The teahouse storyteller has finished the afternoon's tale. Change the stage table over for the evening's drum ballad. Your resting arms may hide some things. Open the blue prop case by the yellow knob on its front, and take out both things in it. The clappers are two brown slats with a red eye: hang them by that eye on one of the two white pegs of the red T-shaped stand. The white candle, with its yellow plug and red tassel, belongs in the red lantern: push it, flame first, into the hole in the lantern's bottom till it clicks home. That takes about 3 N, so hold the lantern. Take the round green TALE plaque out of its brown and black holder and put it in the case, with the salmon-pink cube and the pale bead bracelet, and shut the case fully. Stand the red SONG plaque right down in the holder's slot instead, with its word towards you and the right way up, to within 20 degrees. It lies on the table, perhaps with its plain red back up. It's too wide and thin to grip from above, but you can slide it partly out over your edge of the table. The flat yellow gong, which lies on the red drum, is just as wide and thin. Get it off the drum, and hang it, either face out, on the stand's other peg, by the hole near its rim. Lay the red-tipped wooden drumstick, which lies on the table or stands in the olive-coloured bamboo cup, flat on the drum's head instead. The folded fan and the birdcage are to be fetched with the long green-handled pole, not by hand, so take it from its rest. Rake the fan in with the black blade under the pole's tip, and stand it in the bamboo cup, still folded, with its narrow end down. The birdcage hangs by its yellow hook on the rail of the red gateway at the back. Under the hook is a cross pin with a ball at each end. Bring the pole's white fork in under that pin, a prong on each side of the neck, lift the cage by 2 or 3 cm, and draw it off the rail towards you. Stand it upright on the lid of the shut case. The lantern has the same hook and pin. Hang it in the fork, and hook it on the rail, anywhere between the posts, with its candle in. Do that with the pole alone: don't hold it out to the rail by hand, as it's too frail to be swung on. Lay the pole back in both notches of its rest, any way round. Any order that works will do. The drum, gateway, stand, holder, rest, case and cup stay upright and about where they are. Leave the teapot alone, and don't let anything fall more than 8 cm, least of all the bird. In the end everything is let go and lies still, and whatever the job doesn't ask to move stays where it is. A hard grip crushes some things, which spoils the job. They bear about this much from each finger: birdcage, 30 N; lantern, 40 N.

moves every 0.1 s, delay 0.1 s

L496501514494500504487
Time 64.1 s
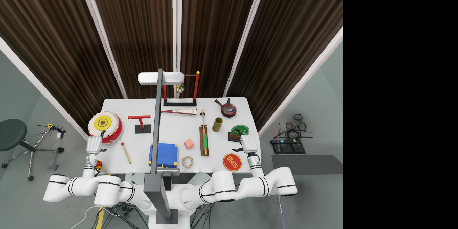C558 R588773368436563544507448585105e610707290 L388781374529579555502442582104e371714295

L492501529488501507487
L494497527490501506500
L494499526490501506488
L492502531487501507487
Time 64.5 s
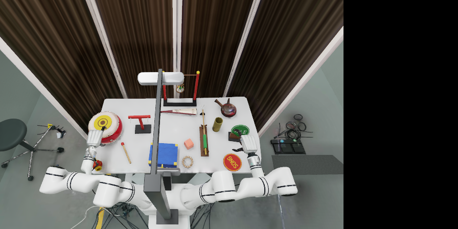C558 R588773368436563544507448585105e610707290 L385782383522589540507457590086e371704302

L493498527490501506500
L495498526490501506488
L493501530487501508487
L495498527490501506500
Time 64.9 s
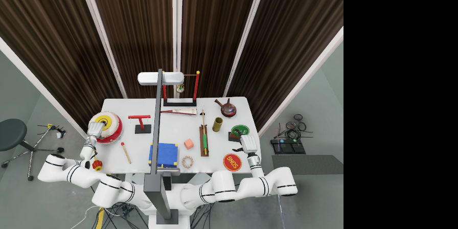C558 R588773368436563544507448585105e610707290 L382782396512596524512474596067e374694312

L494498527490501506489
L492501530487501508488
L495498526490501506500
L496500525489501506500
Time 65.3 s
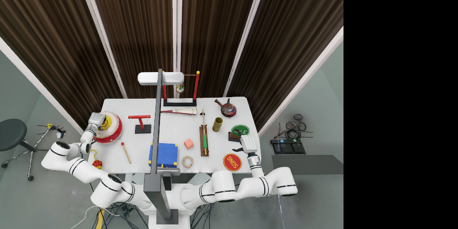C558 R588773368436563544507448585105e610707290 L380782407504599510515490598055e380688321

L492503530486501508500
L497499526491501506500
L498501521491502506500
L496503520490501505500
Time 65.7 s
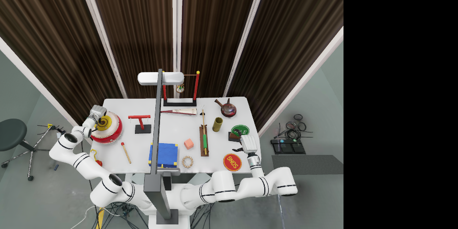C558 R588773368436563544507448585105e610707290 L377782417495600493515507599055e384690328

L493501519491501507500
L495505512491499503500
L503505505495498497500
L505506504498500498500
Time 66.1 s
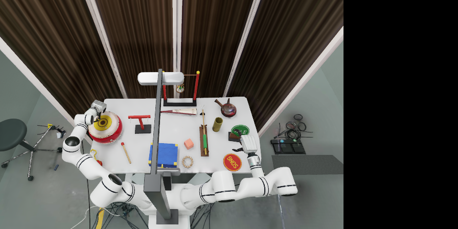C558 R588773368436563544507448585105e610707290 L374783424487598484516518597055e385700330

L501508504499500500500
L502509504498500500500
L503507504
L503506504499499500500
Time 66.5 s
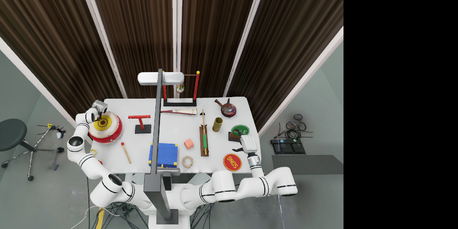C558 R588773368436563544507448585105e610707290 L374786425486597482516520597055e388704332

L501507504
L501507504498501501500
L502504502
L505501501
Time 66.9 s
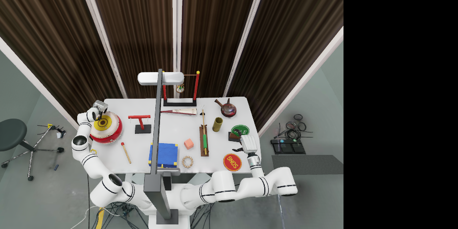C558 R588773368436563544507448585105e610707290 L374788426485597480515523596055e390707334

hold
hold
hold
hold
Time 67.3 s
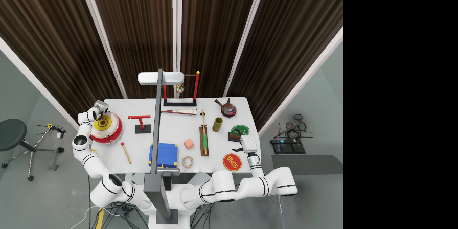C558 R588773368436563544507448585105e610707290 L374788426486597480515523596055e390707335

L499502500
L499504500
L501506500
L501507500
L501506500
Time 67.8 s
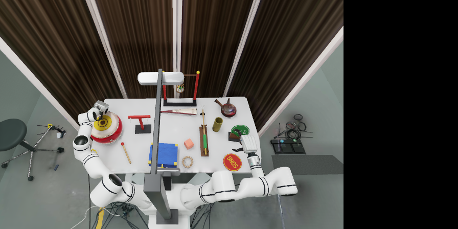C558 R588773368436563544507448585105e610707290 L374790426485597480516523596055e391709335

L501506500
L501504500
L501502500
L500500500
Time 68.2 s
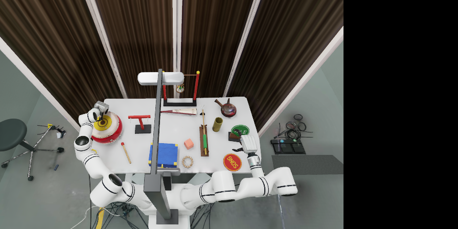C558 R588773368436563544507448585105e610707290 L374791427485597480515522596054e391710335

hold
hold
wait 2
L502500494
L502500487
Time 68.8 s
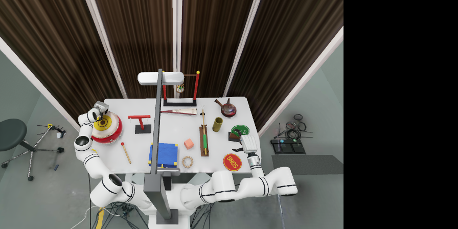C558 R588773368436563544507448585105e610707290 L376791426487597480515522596054e390708334

L494500481
L491500479
L492500478
L492500478
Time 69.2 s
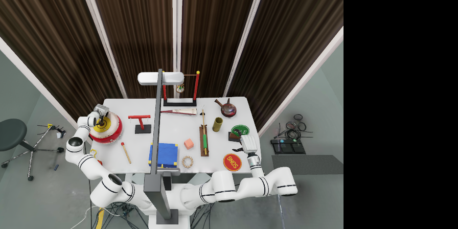C558 R588773368436563544507448585105e610707290 L375791418487597480515522596054e385701330

L492500478
L492500478
L493500479
L494500479
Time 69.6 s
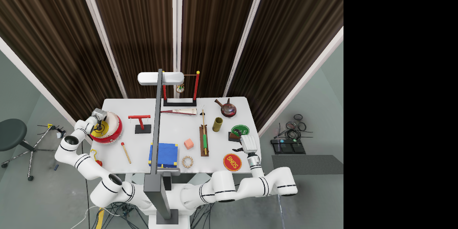C558 R588773368436563544507448585105e610707290 L373791410487597480516522596054e385691329

L497488485500502504500
L499476492500503504500e514467504
L500477497501507506500
L496489491499514512500
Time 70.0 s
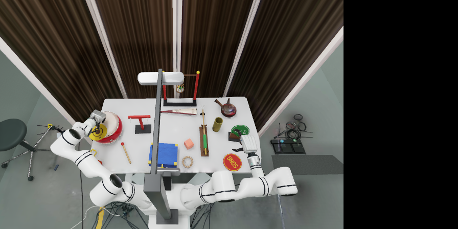C558 R588773368436563544507448585105e610707290 L373784405478596481522524595054e390681330

L500497484498513511494
L500496485499514512493
L500496484499513511495
L500496483498513511500
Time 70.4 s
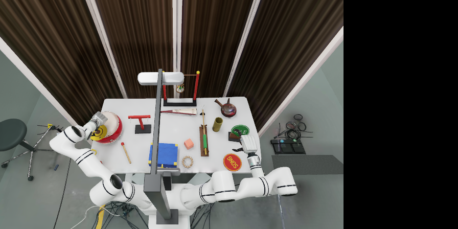C558 R588773368436563544507448585105e610707290 L373783398457589485536532587047e393675331

L500496483498513511500
L500496484499514511500
L499496483499514511494
L499497483498513511494
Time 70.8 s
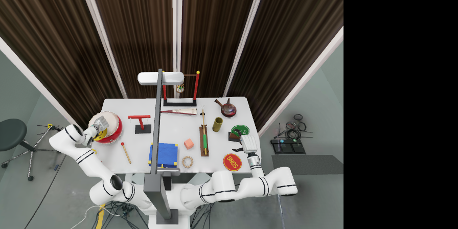C558 R588773368436563544507448585105e610707290 L373782391440580494548542577041e395671330

L500497484498513511500
L501497485499514511500
L500498486499514511500
L499499486498513511500
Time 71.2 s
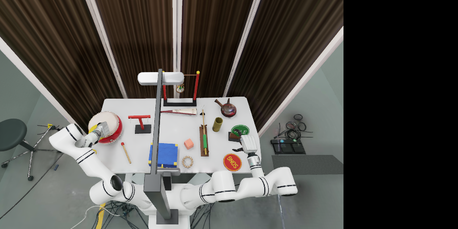C558 R588773368436563544507448585105e610707290 L373781385427568507555553565039e396669330

L500500487498513511500
L500501488498513511500
L500502489498513511500
L500502489498514511500
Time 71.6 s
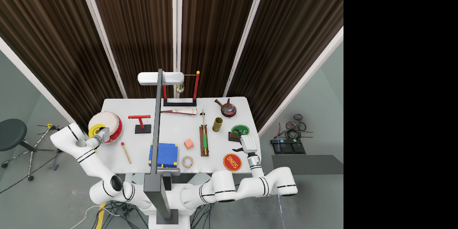C558 R588773368436563544507448585105e610707290 L373781380419554522557565551039e397670331

L501503490498514510500
L501503490498514510500
L500504491498513511500
L499506491498513511500
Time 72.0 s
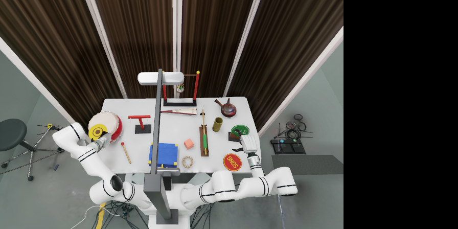C558 R588773368436563544507448585105e610707290 L373782377417540539554576537039e398672333

L499506493498513511500
L499506493497513511500
L499507494497513511500
L500507495498514512500
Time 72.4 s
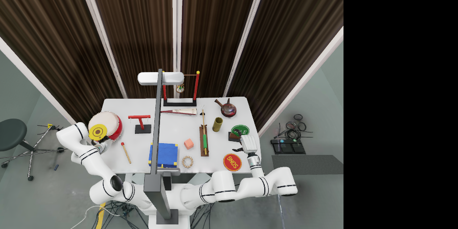C558 R588773368436563544507448585105e610707290 L373784375421528555546585523039e399677336

L500508497498513511500
L498509496498512511500
L498508498498514512500
L498509497498513511500
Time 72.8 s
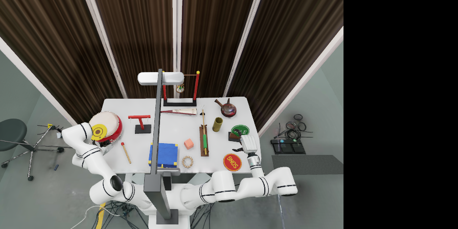C558 R588773368436563544507448585105e610707290 L373787375431516571534593512039e400683340

L499508498498513511500
L498508498498513511500
L498508499498514511500
L498509498498514512500
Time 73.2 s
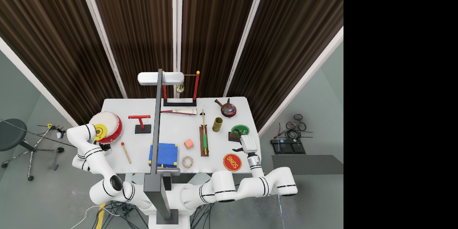C558 R588773368436563544507448585105e610707290 L373790375447507584519598504039e402689342

L498508498498513512500
L498508498498513511500
L497505502498508507500
L496504503499503503500
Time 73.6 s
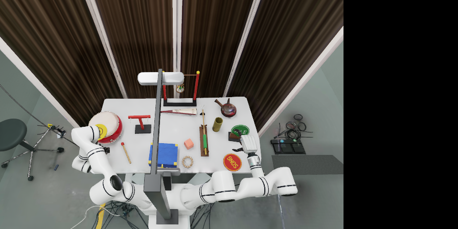C558 R588773368436563544507448585105e610707290 L373793375461503592505600499039e403694343

L497502506500503503500
L497502505499503503500
L496502505499503503500
L499501504
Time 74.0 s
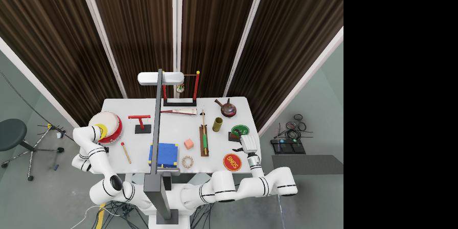C558 R588773368436563544507448585105e610707290 L372794378465501594501600499039e404695344

hold
hold
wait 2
L493501502504502501500
L487501505507504502500
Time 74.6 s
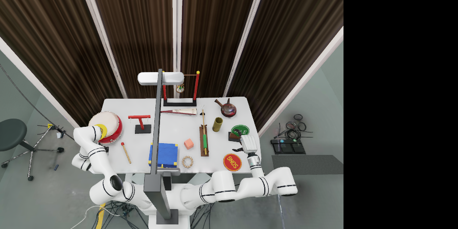C558 R588773368436563544507448585105e610707290 L371794379468498595499600501039e403697344

L485502506506503502500
L489501510505502501500
L493500513503501500500
L494500514
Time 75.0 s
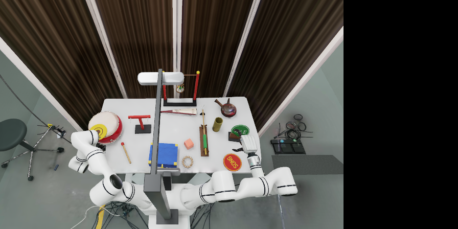C558 R588773368436563544507448585105e610707290 L366794383471491595497600509039e399701342

L497500508500500500464
L501499503500501500464
hold
hold
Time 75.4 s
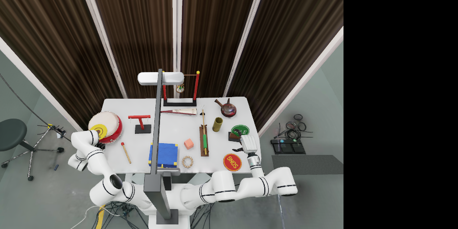C558 R588773368436563544507448585105e610707290 L365794385471491595497600508004e399701342

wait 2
L500492500
L500485500
L499481501
L500481501
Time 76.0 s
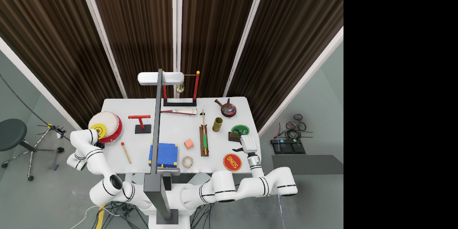C558 R588773368436563544507448585105e610707290 L365789385472492595498600508004e400697342

L500488501
L500496501
hold
hold
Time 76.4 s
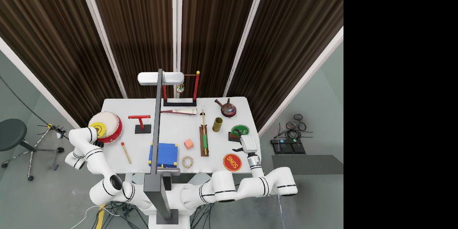C558 R588773368436563544507448585105e610707290 L365787385472491596497600508004e401693342

L509497498499494494500
L518494496498488489500
L524491498499487487500
L522490498499486487500
L521491498499486487500
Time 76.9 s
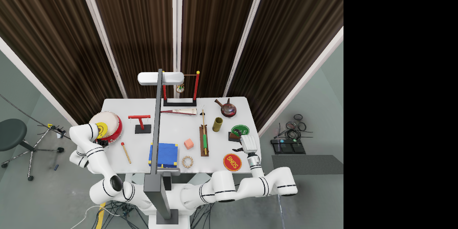C558 R588773368436563544507448585105e610707290 L373784383452501588515599506004e404685343

L522491499499487487500
L522491498498487487500
L523491497498487488500
L523491497499487488500
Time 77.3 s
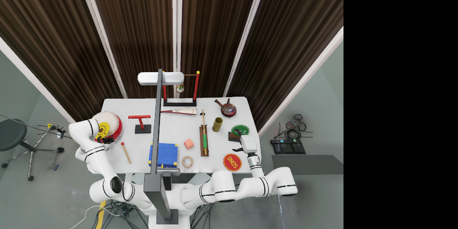C558 R588773368436563544507448585105e610707290 L382781381437515576532594509004e409675341

L522491497499487487500
L522491498498487487500
L523491498498487487500
L523491499499487487500
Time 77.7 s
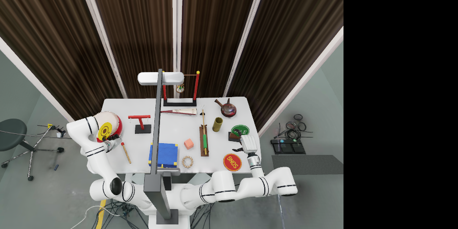C558 R588773368436563544507448585105e610707290 L392778379427531561548587514004e411666337

L522492499499487487500
L522493500498487487500
L522493500498487488500
L522493501499487488500
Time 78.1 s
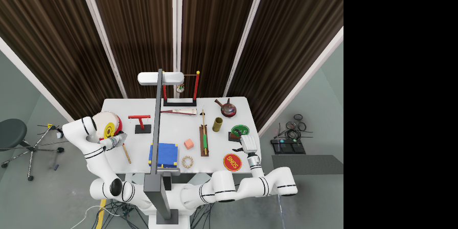C558 R588773368436563544507448585105e610707290 L401775379423547544560577524004e412660333

L523494501499487487500
L522495502498487487500
L522495502498487487500
L522495504499487487500
